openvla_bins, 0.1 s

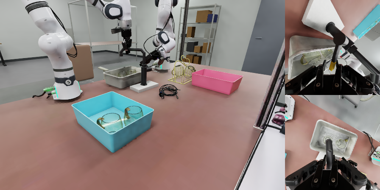R -112 -333 1131, 3 85 52, 31 -50 81, 27. L -9 -262 1224, -81 56 -17, 8 -18 -98, 36. Camera 429, 1 -91 -40

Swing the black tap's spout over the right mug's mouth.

128 128 128 128 128 128 81 130 124 123 132 127 132 105
